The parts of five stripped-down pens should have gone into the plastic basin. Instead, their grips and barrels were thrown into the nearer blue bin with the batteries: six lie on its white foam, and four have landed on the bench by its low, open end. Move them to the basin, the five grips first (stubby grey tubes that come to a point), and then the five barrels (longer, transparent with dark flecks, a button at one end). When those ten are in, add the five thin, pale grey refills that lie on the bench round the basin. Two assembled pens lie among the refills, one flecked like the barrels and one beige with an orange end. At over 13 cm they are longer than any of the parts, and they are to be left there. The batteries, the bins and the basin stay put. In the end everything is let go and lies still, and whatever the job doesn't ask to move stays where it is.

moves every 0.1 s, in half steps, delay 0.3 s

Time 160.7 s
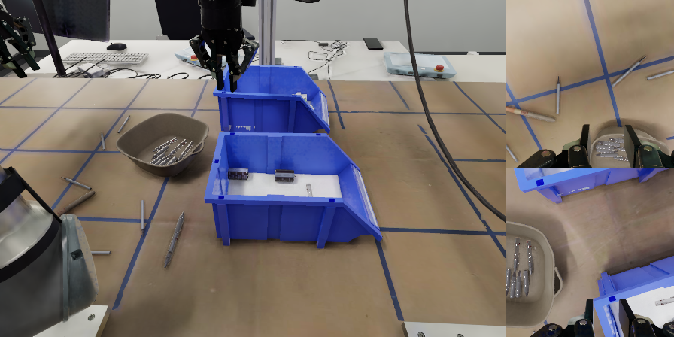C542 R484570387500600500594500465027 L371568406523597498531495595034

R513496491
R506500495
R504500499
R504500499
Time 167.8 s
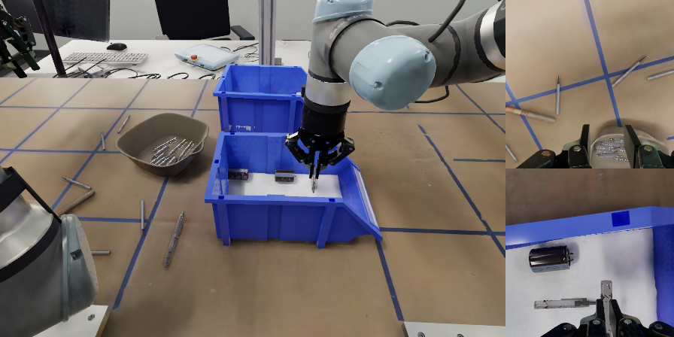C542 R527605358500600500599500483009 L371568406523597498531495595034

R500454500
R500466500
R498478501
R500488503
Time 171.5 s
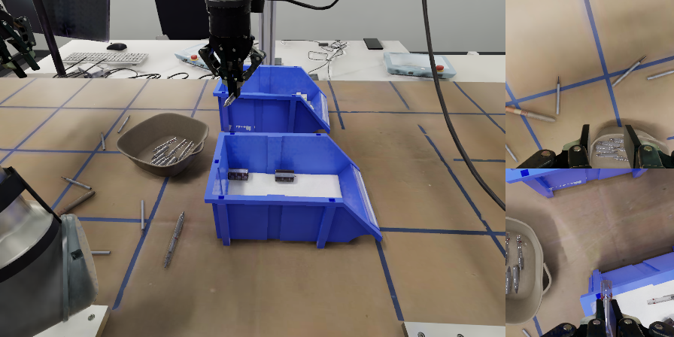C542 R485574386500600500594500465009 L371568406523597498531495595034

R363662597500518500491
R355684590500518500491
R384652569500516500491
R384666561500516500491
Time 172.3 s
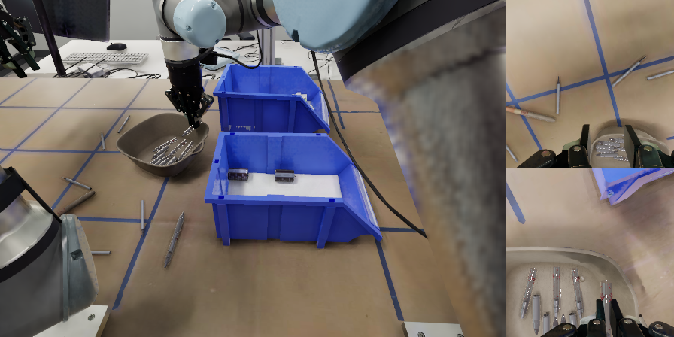C542 R456608407500600499588499453009 L371568406523597498531495595034

R479532508
R489516505
R495506504
R497502502
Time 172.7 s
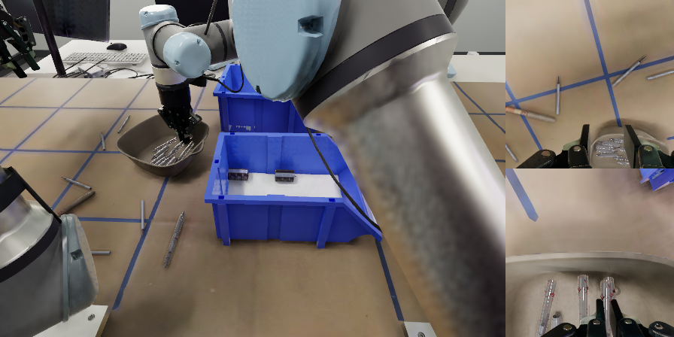C542 R448621410500600500586500449009 L371568406523597498531495595034

hold
hold
hold
hold
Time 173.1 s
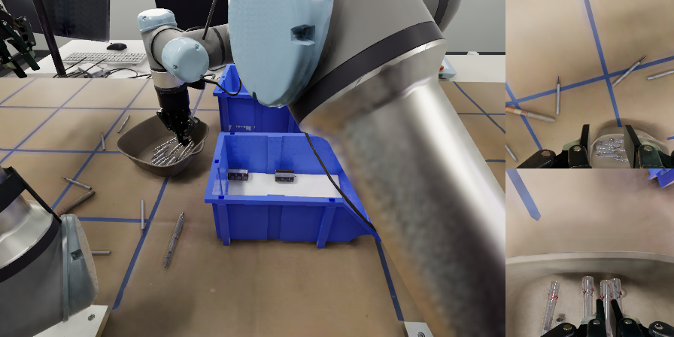C542 R447622411500600500586500449009 L371568406523597498531495595034

hold
R502500499498500501518
R502498499498500501518
R502498499498500501518
R502498499500500500518
R503498500499500498512
hold
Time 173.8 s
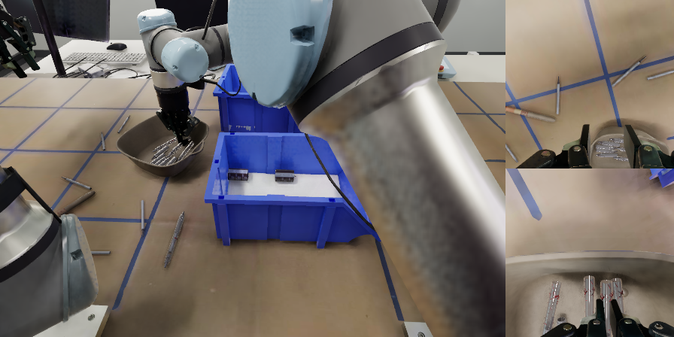C542 R446623411500600500586500449011 L371568406523597498531495595034

hold
hold
hold
hold
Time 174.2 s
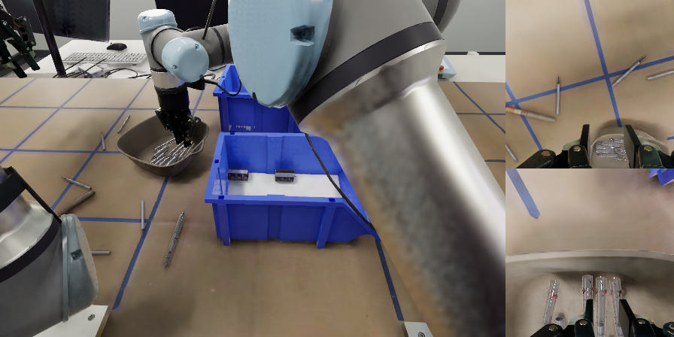C542 R447623411500600500586500449027 L371568406523597498531495595034

hold
hold
R499504498
R499504498
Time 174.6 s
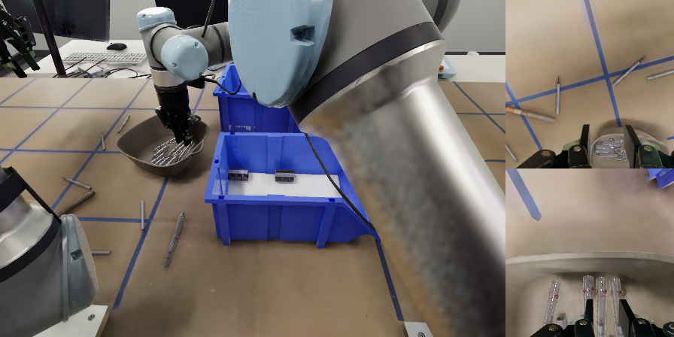C542 R447622411500600500586500449027 L371568406523597498531495595034

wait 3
R502494499
R508480494501492502500
R519458489500482500500
R533428481501470502500
R549398472501456502500
R564376462500446500500
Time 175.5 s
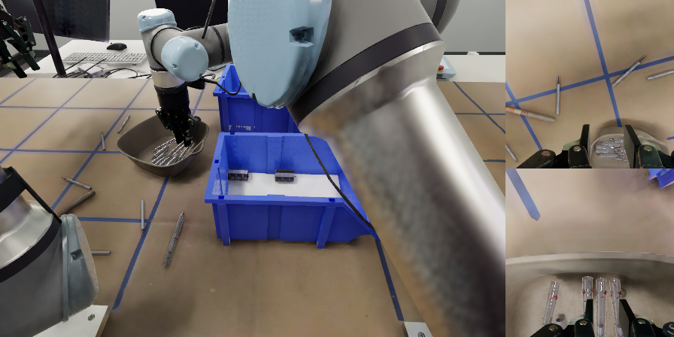C542 R447622411500600500586499450027 L371568406523597498531495595034

R577356449500436500500
R589344438500428500500
R598338427500422500500
R604338418500418500500
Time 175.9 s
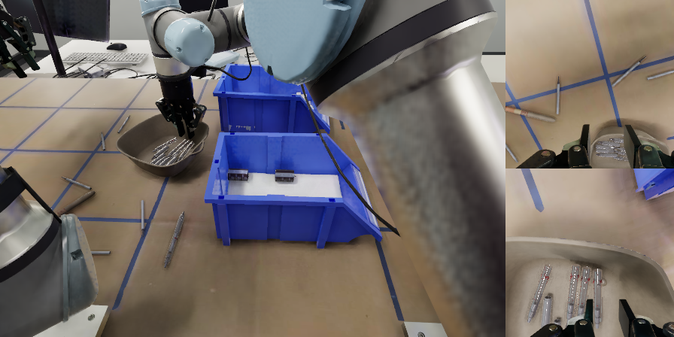C542 R452612407500600500593500464027 L371568406523597498531495595034

R607342408500416500500
R607352403500416500500
R607364398500418500500
R601378400500424500500
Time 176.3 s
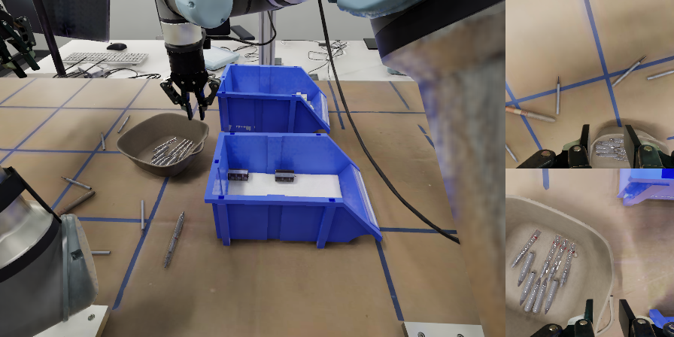C542 R463593399500600500600500495027 L371568406523597498531495595034

R594394405500430500500
R581412414500440500500
R566430428500450500500
R550450447500464500500
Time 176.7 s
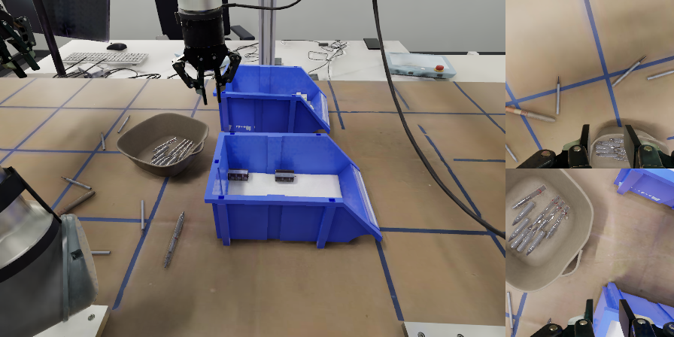C542 R475577388500600500596500529027 L371568406523597498531495595034

R533468464500476500500
R519480479500486500500
R512488489500494500500
R506492495
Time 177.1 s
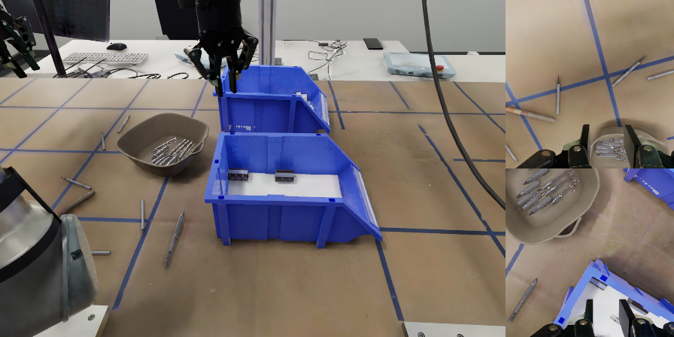C542 R483568379500600500587500549027 L371568406523597498531495595034

R505494496
R503496498
R503496498
hold
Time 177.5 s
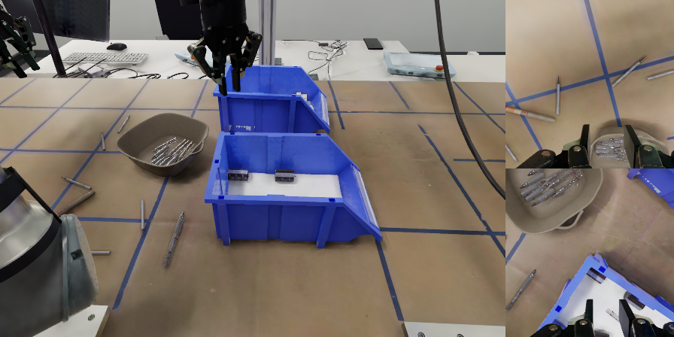C542 R485566377500600500585500553027 L371568406523597498531495595034

hold
hold
hold
hold
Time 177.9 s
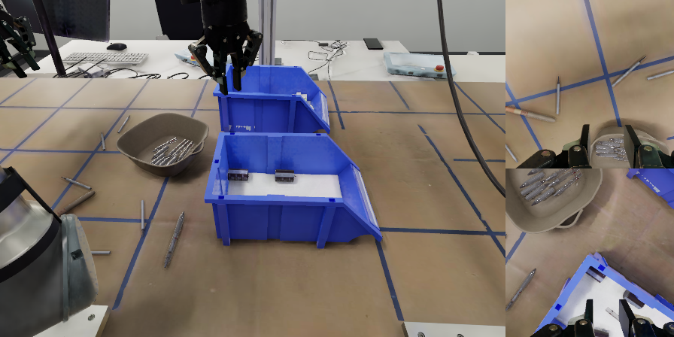C542 R485566377500600500585500553027 L371568406523597498531495595034

R503506500500496500500
R509520499500490500500
R520540493500478500500
R533564488500466500500
R548586480500454500500
R562606470500442500500
R572622460500434500500
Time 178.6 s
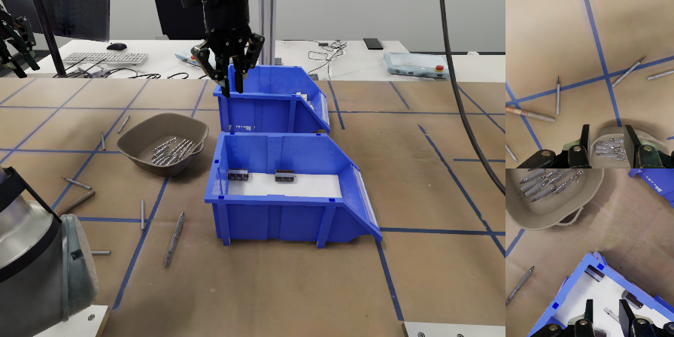C542 R486568376500600500583500556027 L371568406523597498531495595034

R581632449500426500500
R586636438501424502500
R587636430501422502500
R585630424501424502500
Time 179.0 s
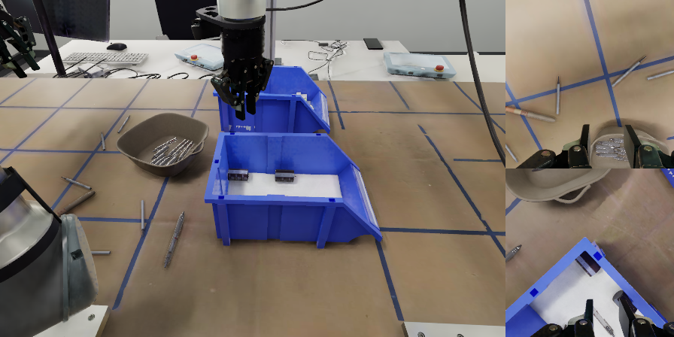C542 R493580373500600500568500573027 L371568406523597498531495595034

R581618421500428500500
R572602426500436500500
R559584435500448500500
R545560450500462500500
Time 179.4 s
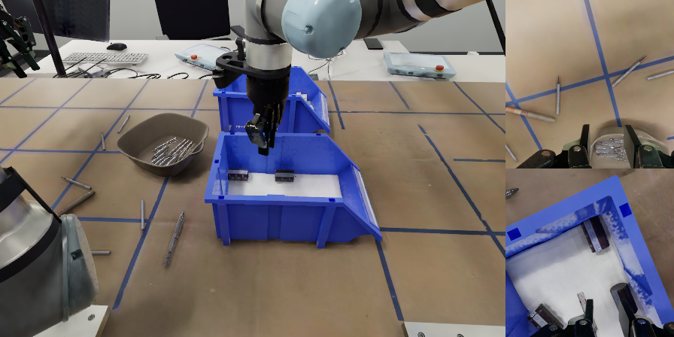C542 R503596365500600500542500591027 L371568406523597498531495595034

R528538467500474500500
R516522481500486500500
R509510491500492500500
R505506496
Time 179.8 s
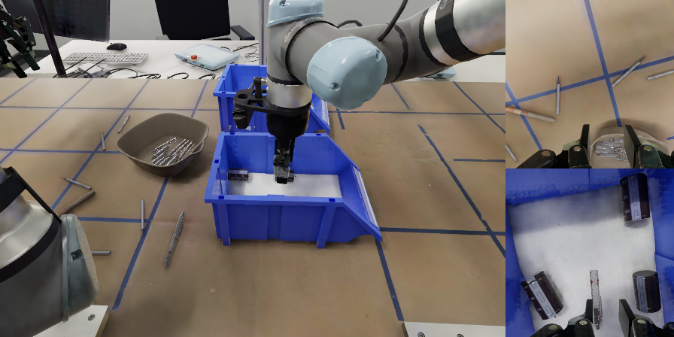C542 R511607357500600500520500598026 L371568406523597498531495595034

hold
hold
hold
hold
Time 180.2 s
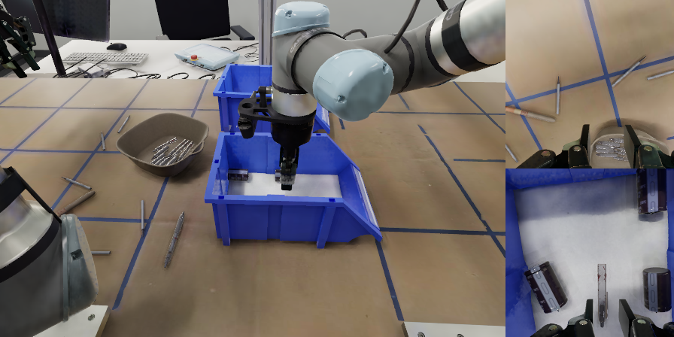C542 R513609356500600500515500599026 L371568406523597498531495595034

hold
R491506501
R486514501
R480522502
R477528502
R477532502
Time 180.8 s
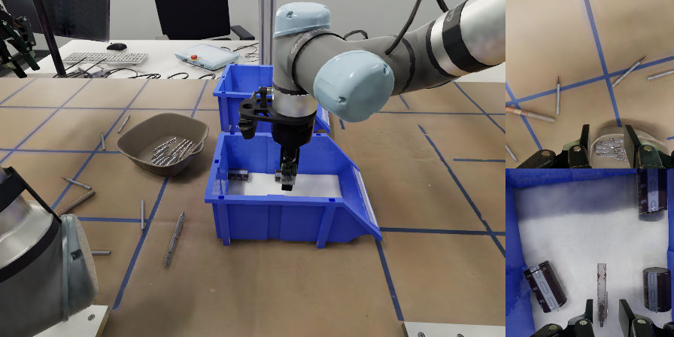C542 R513609356500600500515500599026 L371568406523597498531495595034

R480536502500498500500
R484538502
R488540501
R493540500
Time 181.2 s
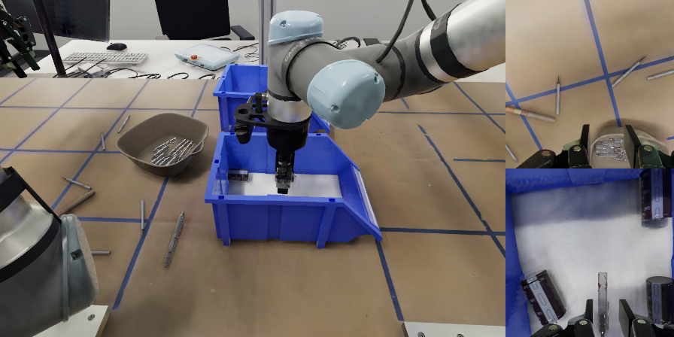C542 R510612356500600500515500599026 L371568406523597498531495595034

R496540498
R498534497
R498524497
R498516497
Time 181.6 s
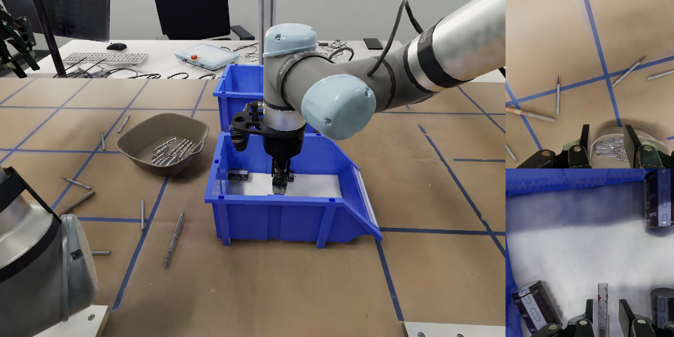C542 R509617356500600500514500599026 L371568406523597498531495595034

R499508498500500500473
R499506498500500500473
R499504498500500500473
hold
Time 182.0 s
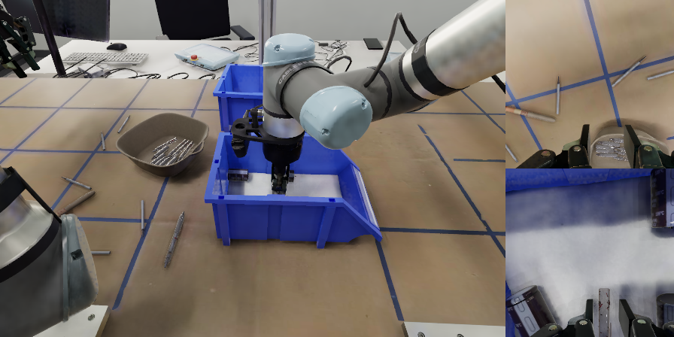C542 R509620356500600500514500599026 L371568406523597498531495595034

R499502498500500500484
R499500498500500500492
R500500500500500500491
R500498500500500500492
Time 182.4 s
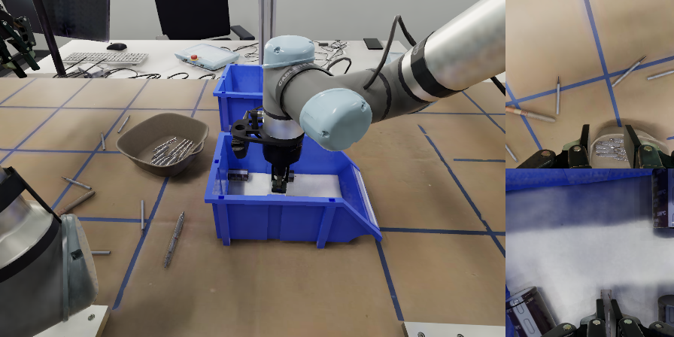C542 R509620356500600500514500599008 L371568406523597498531495595034

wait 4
R500490500
R500480500
R500472503
R500466503
R500462503500496500492
R498462501500492500491
R500462500500478500491
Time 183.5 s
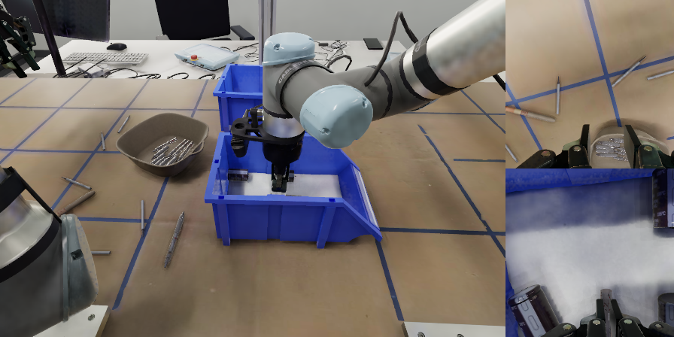C542 R509618356500600500514500599008 L371568406523597498531495595034

R500464500500468500491
R500472500500472500491
R498480501500478500491
R498488501500488500491
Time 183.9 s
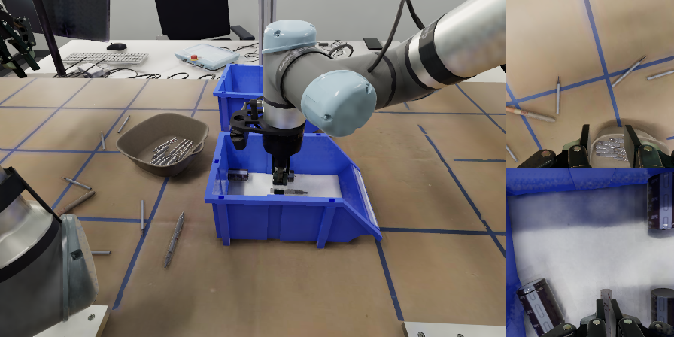C542 R509614356500600500510500599008 L371568406523597498531495595034

R498494501500494500491
hold
hold
hold
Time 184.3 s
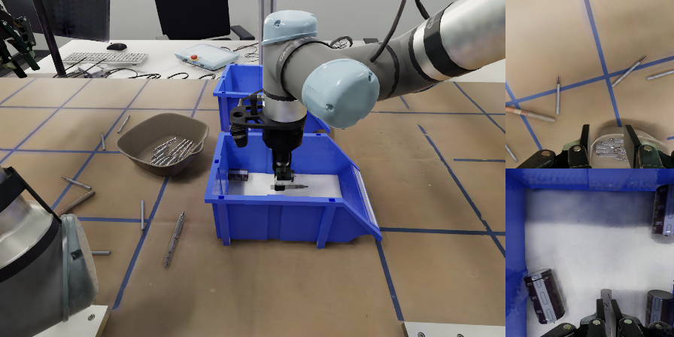C542 R509611356500600500501500600008 L371568406523597498531495595034

hold
R493492507500496500491
R477472526500490500491
R452440550500482500491
R422406573500472500491
R398372588500462500491
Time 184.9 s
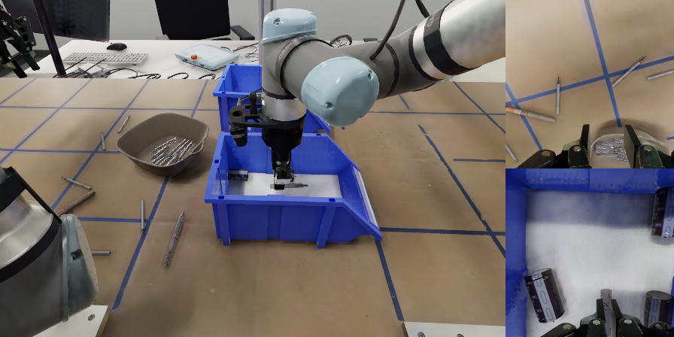C542 R508611356500600500499500600008 L371568406523597498531495595034

R382344593500456500491
R376328587500452500491
R379328572500454500491
R394344554500460500491
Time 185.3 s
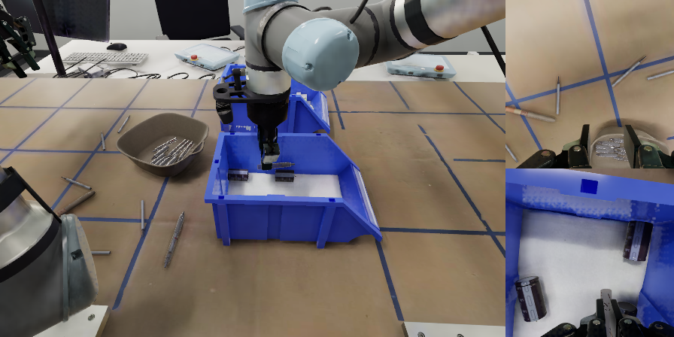C542 R500600364500600500489500599008 L371568406523597498531495595034

R418378537500468500491
R446420521499480498491
R469454512499488498491
R485478506499494498491
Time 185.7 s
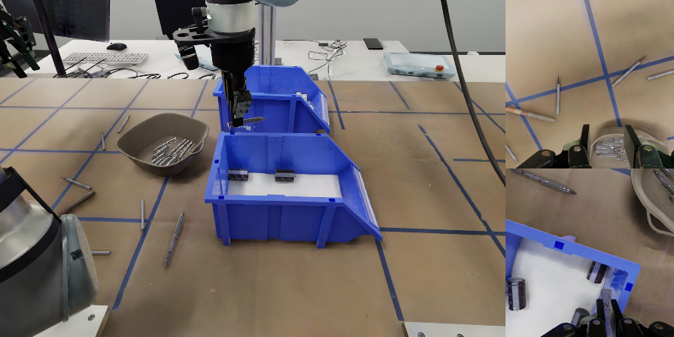C542 R486580374500600500470500595008 L371568406523597498531495595034

R494492502
hold
hold
hold
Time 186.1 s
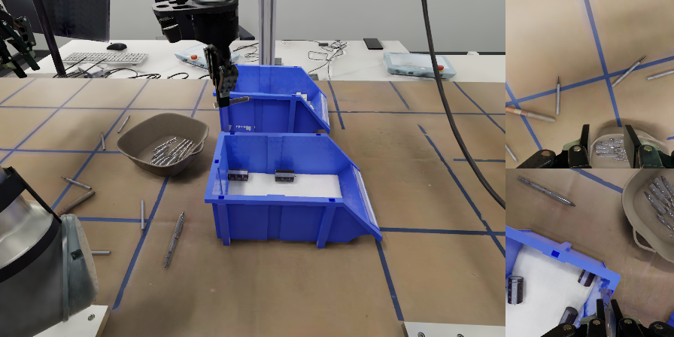C542 R481572376500600500464500593008 L371568406523597498531495595034

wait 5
R489506513500496500491
R460526541500484500491
R419558579500468500491
R369598616501448502491
R329644643501432502491
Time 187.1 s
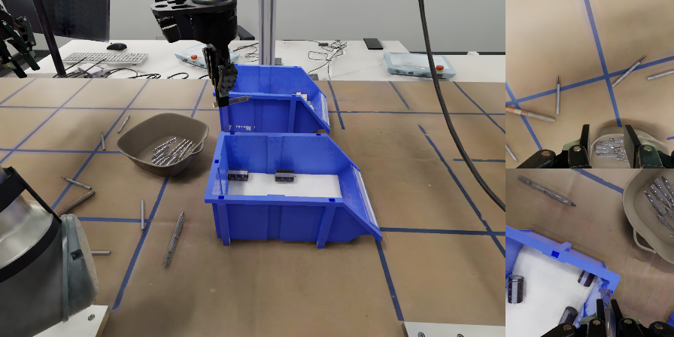C542 R480573376500600500463500593008 L371568406523597498531495595034

R356626619501444502491
R339660619500436500491
R335686609500434500491
R368654583500446500491
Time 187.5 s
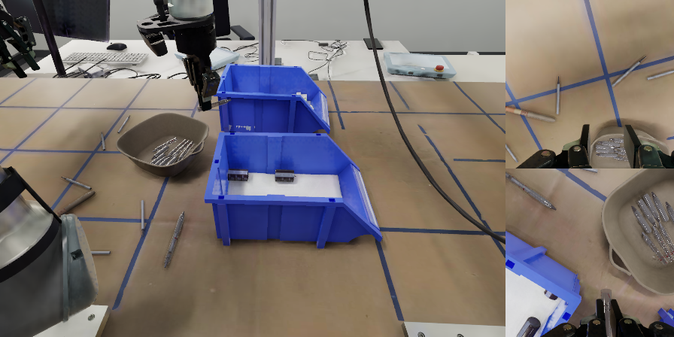C542 R467583388500600500447500585008 L371568406523597498531495595034

R368672573500444500491
R382666558500448500491
R404644545500458500491
R432604529500470500491
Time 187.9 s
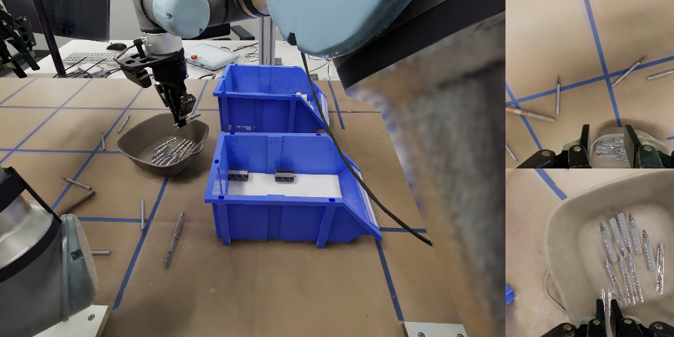C542 R449602401500600500427500568008 L371568406523597498531495595034

R458564518500482500491
R477534509500490500491
R488516504
R494506502
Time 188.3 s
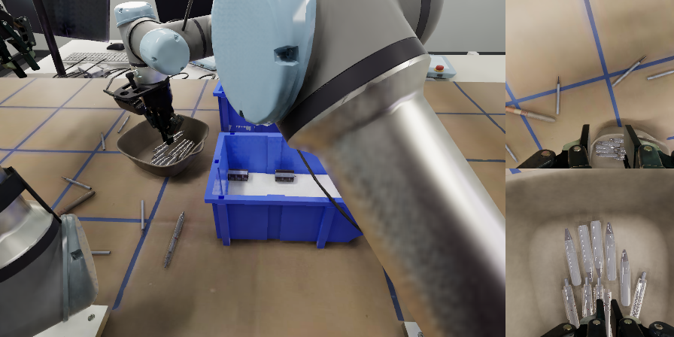C542 R437619407500600500416501554009 L371568406523597498531495595034

R496502501
hold
hold
hold
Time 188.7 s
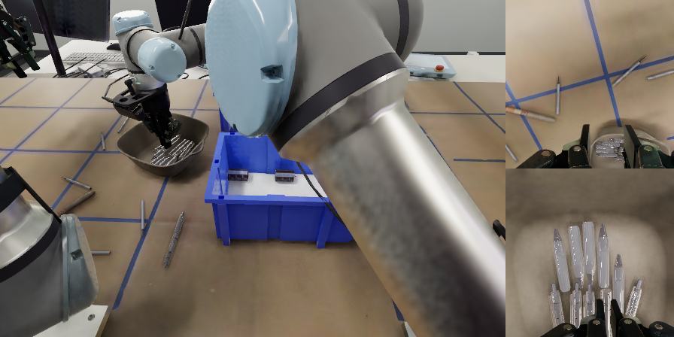C542 R435622408500600500414501551009 L371568406523597498531495595034

hold
hold
R503498500500500500519
R503498500500500500519
R503498500500500500519
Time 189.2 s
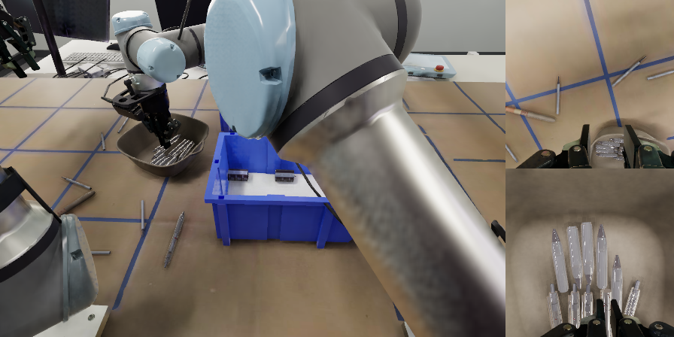C542 R435623408500600500414500551009 L371568406523597498531495595034

R503498500500500500519
R501498502500500500513
hold
hold
